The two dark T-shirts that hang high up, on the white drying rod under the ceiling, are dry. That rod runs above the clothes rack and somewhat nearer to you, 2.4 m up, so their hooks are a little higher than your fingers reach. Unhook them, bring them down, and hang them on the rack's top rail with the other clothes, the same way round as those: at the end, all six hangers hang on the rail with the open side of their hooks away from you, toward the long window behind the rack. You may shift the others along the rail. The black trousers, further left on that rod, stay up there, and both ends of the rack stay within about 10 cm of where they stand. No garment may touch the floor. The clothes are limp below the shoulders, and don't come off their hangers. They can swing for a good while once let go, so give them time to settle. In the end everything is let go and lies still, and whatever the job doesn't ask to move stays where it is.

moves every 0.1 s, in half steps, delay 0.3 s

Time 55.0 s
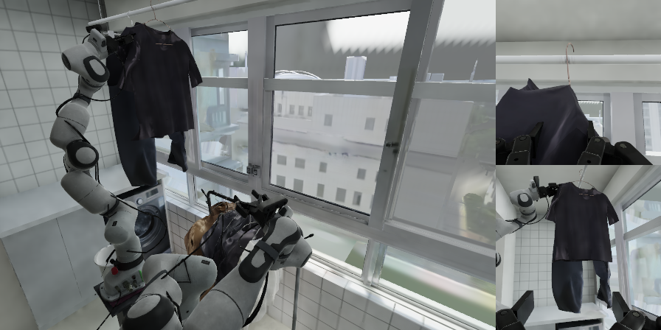C521 R494615481441469574577504563088e452637342 L355456610553463577582498443048e323585503

L500498496
L501498497
hold
hold
hold
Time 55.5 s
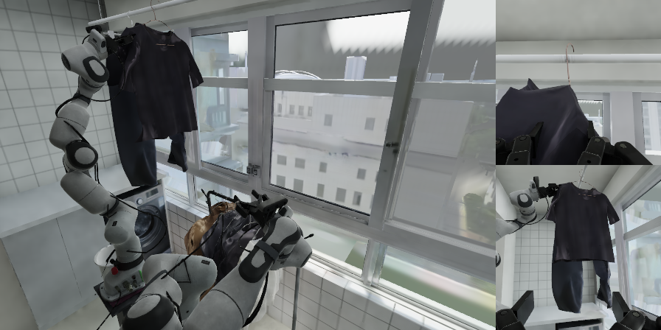C521 R494615481441469574577504563088e452637342 L355456610553463576582498443048e322585503

hold
hold
hold
hold
hold
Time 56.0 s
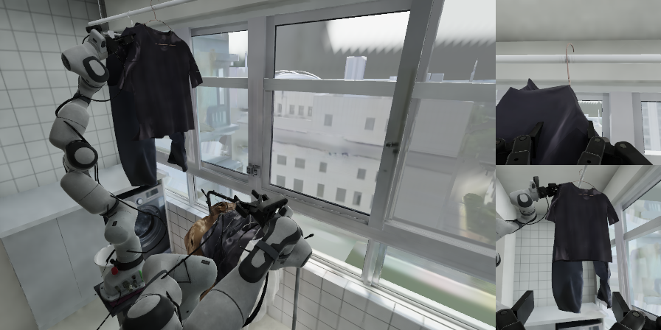C521 R494615481441469574577504563088e452637342 L355456610553463576582498442048e322585503

hold
hold
hold
hold
hold
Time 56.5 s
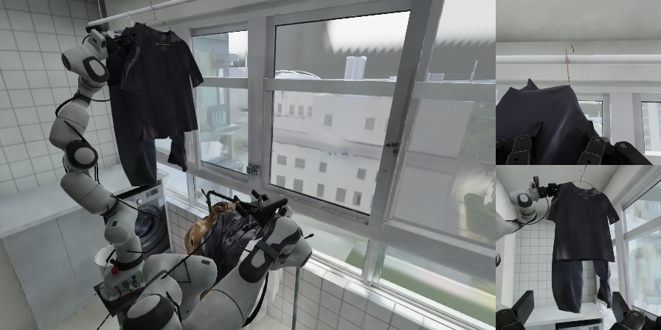C521 R494615481441469574577504563088e452637342 L355456610553463576582498443048e322585503

hold
hold
hold
hold
hold
